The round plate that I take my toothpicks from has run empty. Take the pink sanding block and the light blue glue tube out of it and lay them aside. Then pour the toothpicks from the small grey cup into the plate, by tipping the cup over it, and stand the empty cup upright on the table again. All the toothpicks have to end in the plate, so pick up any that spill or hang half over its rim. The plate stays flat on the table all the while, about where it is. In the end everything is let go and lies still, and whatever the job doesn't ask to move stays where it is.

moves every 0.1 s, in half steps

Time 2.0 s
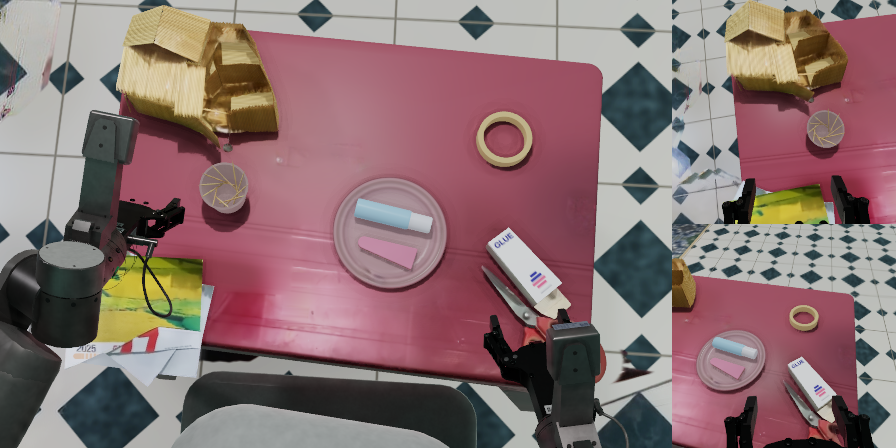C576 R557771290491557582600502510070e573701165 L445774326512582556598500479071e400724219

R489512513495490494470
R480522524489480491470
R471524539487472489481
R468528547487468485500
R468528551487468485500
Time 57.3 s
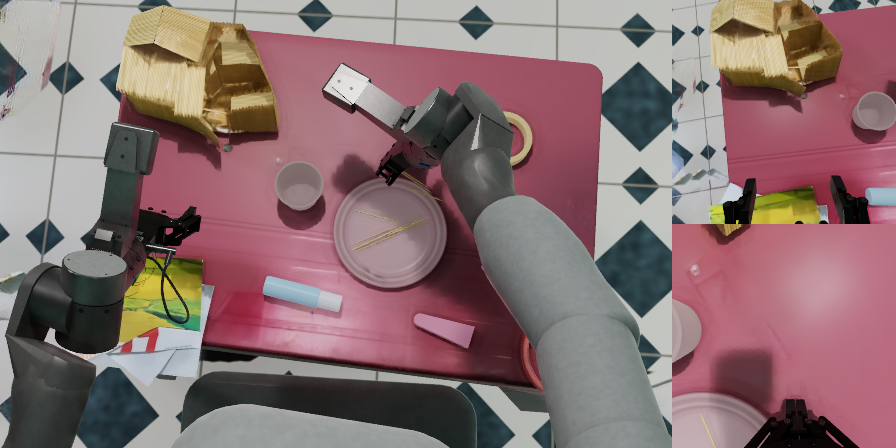C576 R520821353478596516560500580000e554709279 L449780325512582556598500478070e416729213

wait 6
R500482500
R500462500
R494464480
R486474459
R478492436
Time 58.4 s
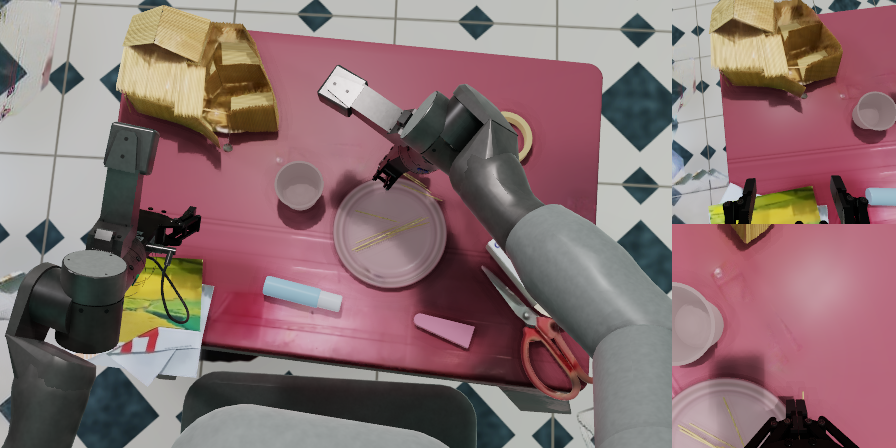C576 R519814348479596517560499580000e567711276 L449780325512582556598500478070e416729213

R476502430
R478508434
R481512439
R489520463
R494528480
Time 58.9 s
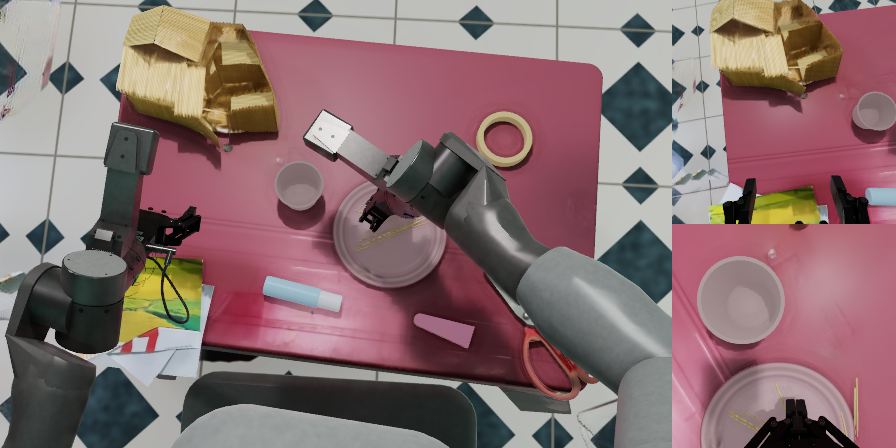C576 R515816336478596517559500580000e574716269 L449780325512582556598500478070e416729213

R499520494
R499510494
hold
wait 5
R505484514500500500514
R511468529500500502508
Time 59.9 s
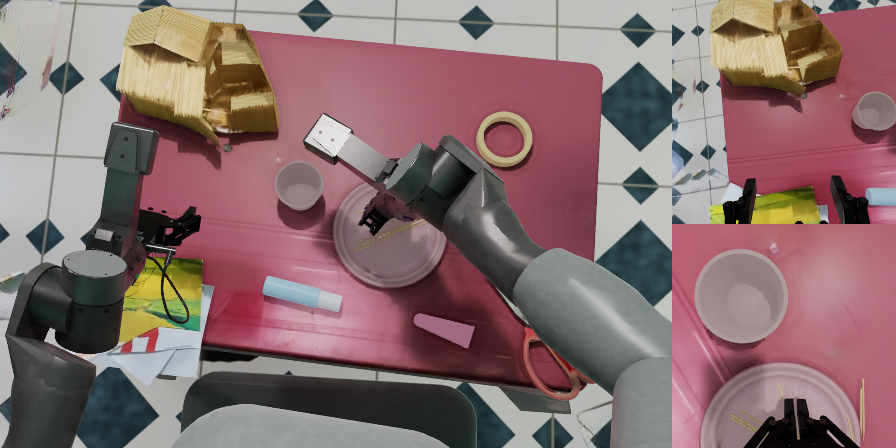C576 R515817336478596516559501580006e572716270 L449780325512582556598500478070e416729213

R520472563504500504505
R527488582
R529504574502502502500
R522508562
R515518535
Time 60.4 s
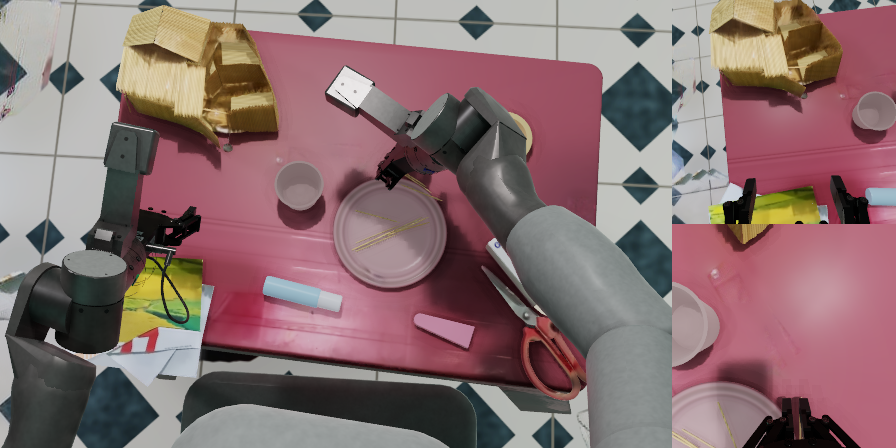C576 R520817351475595518560501580007e564711276 L449780325512582556598500478070e416729213

R508520517
R502516504
R502508504
hold
hold
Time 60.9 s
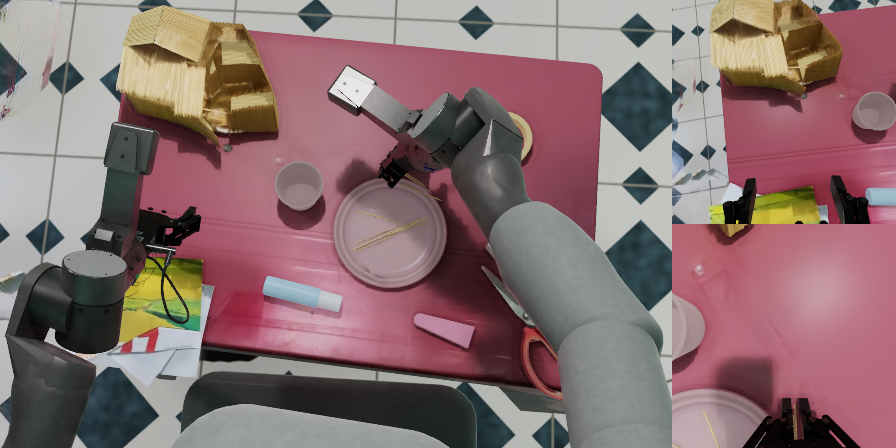C576 R520820352476595518560501580007e558710278 L449780325512582556598500478070e416729213

R498496504
R498496504
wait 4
R500500500
hold
R500502500
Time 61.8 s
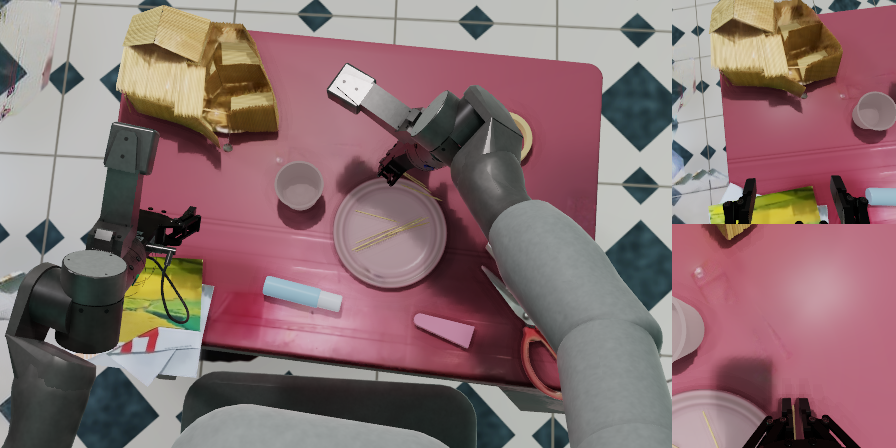C576 R520820353475595518560501580007e558710278 L449780325512582556598500478070e416729213

hold
hold
R500502500
hold
hold
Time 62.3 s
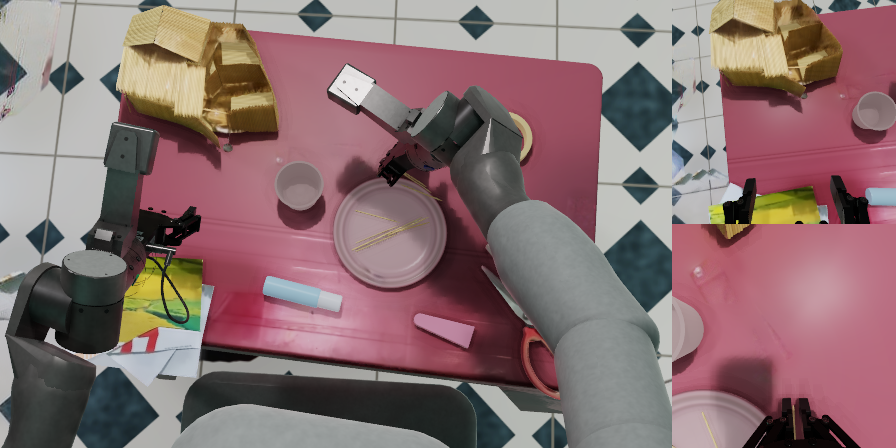C576 R520820353475595518560501580007e557710278 L449780325512582556598500478070e416729213

R500502500
hold
hold
hold
R500502500
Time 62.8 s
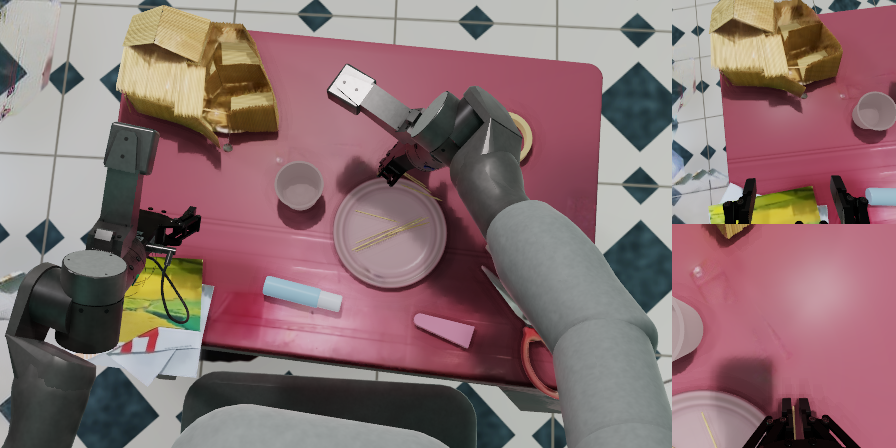C576 R520820353475595518560501580007e557710278 L449780325512582556598500478070e416729213

hold
R500502500
hold
R500502498
R500504498
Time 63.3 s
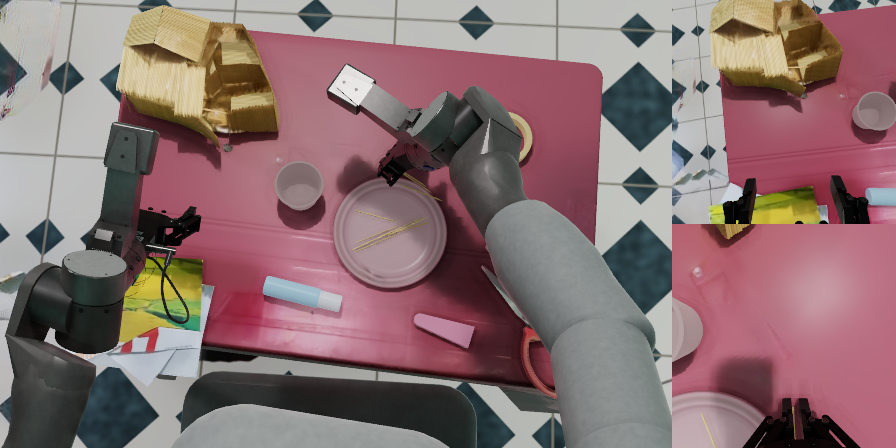C576 R520820353475595518560500580006e556710278 L449780325512582556598500478070e416729213

hold
R500500500
hold
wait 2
R502500498
R502500496
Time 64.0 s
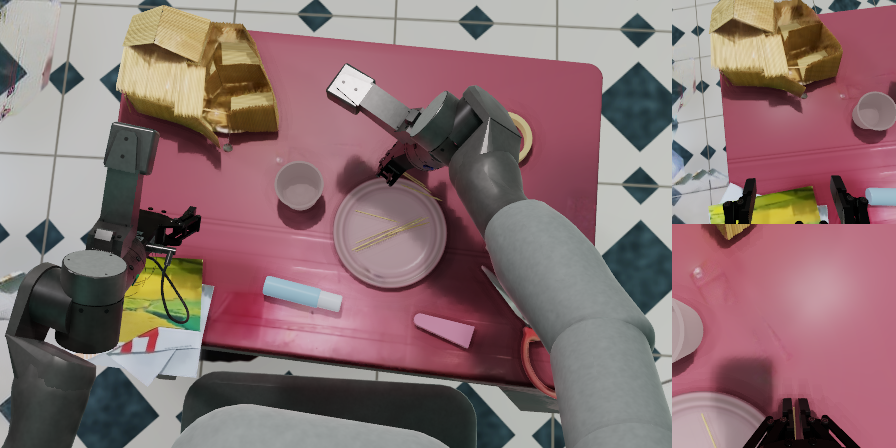C576 R520820353475595518560500580006e556710278 L449780325512582556598500478070e416729213

hold
R502504498
R500504498500500500494
R500504498500500500494
hold
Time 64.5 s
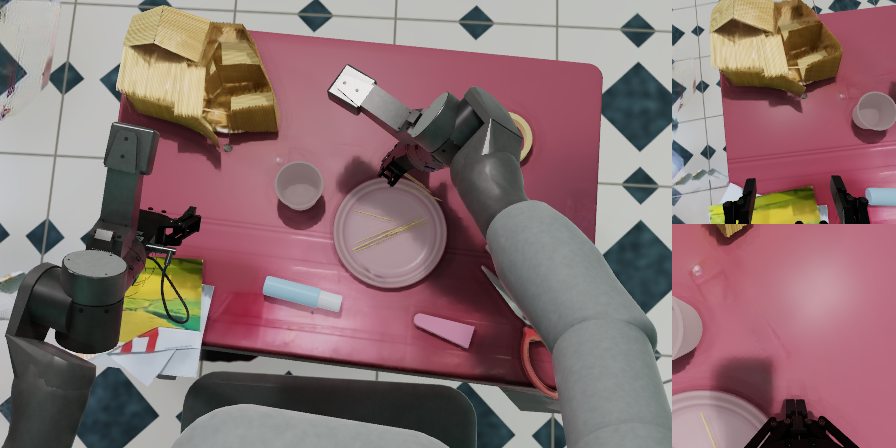C576 R520821353475595518560500580000e557710278 L449780325512582556598500478070e416729213

hold
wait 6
R500490500
R500480500
R500474504
R501472506
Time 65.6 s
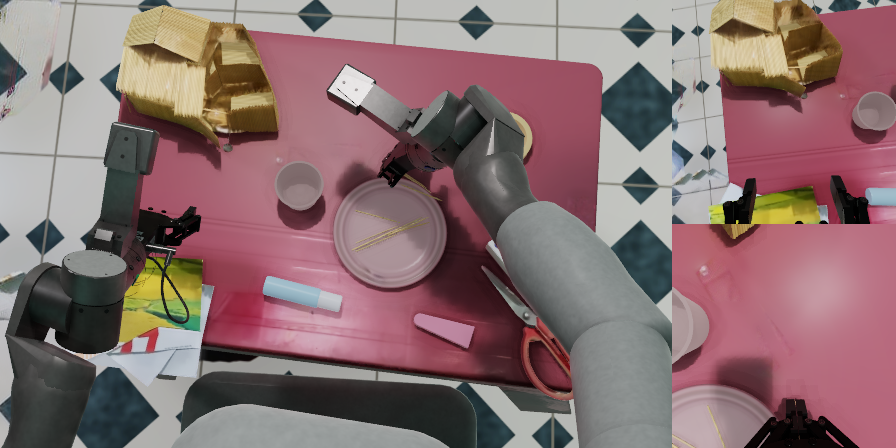C576 R520818352476596517560501580000e561710277 L449780325512582556598500478070e416729213

R501480508
R501488508
R501492506
R501494506
R501494506
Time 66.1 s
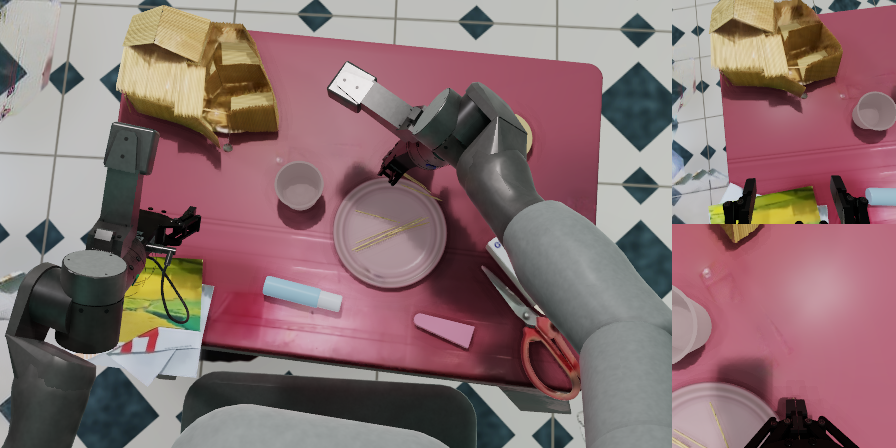C576 R521817352476595517559501580000e563710277 L449780325512582556598500478070e416729213

R501494506
R501496506
R500496504
hold
hold
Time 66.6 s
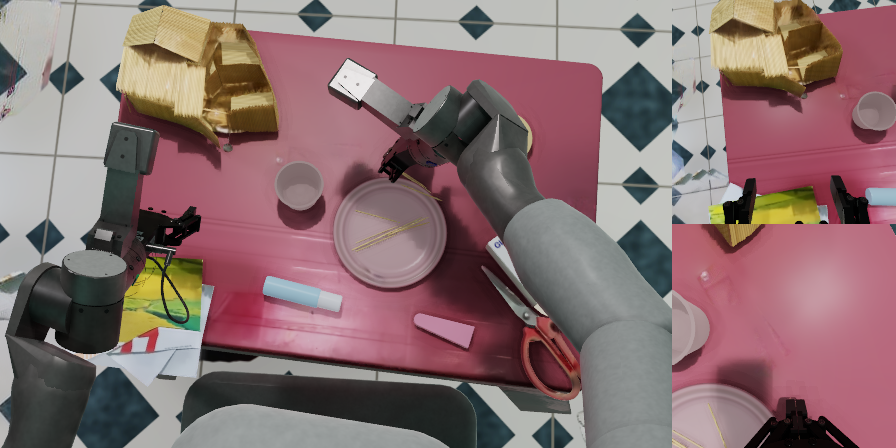C576 R521816353476595518560500580000e563710278 L449780325512582556598500478070e416729213

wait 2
R498514498498498496514
R495526494495498494508
R493522495497498494505
R500512498
R502506502
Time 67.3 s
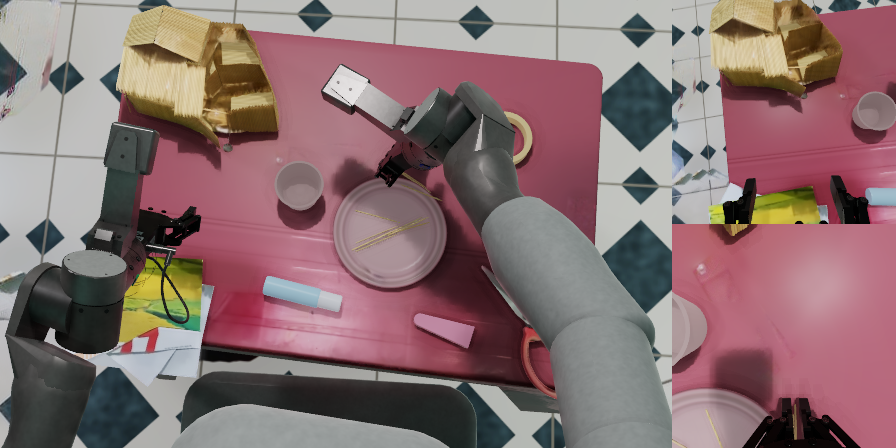C576 R520820352478596516559500581007e556710279 L449780325512582556598500478070e416729213

hold
hold
hold
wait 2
R500502500
R500504500
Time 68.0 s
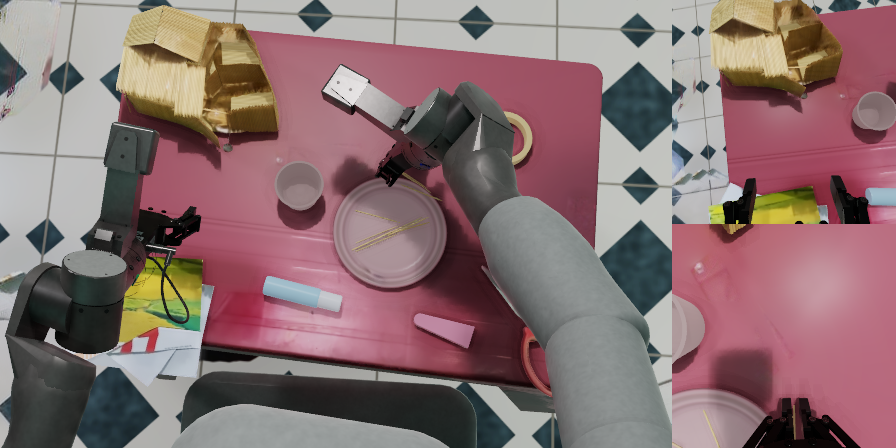C576 R520820352478596516559500581007e555709279 L449780325512582556598500478070e416729213

hold
R500502500
R500502500
hold
hold
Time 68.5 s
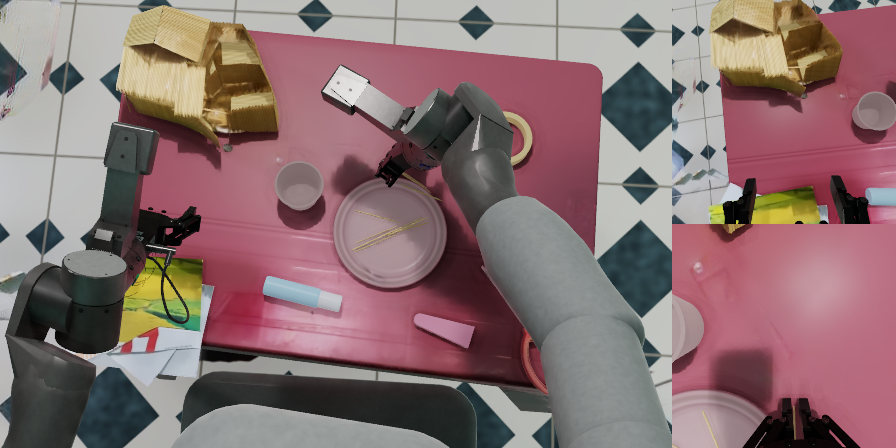C576 R520821352478596516559500581006e554709279 L449780325512582556598500478070e416729213

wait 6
R500502498
R500502498
R500504498
hold
hold
hold
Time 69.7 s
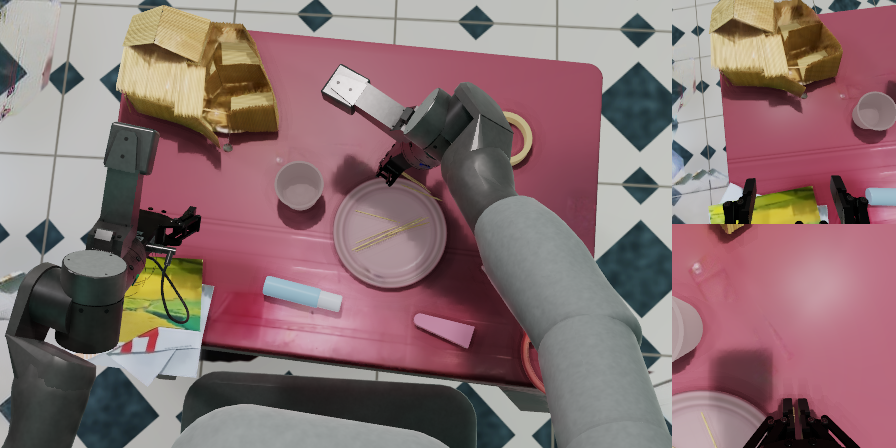C576 R520821353478596516559500581005e553709279 L449780325512582556598500478070e416729213

R500504498498500500495
R500504498498500500495
Re502500500
Re510502497
Re510504497
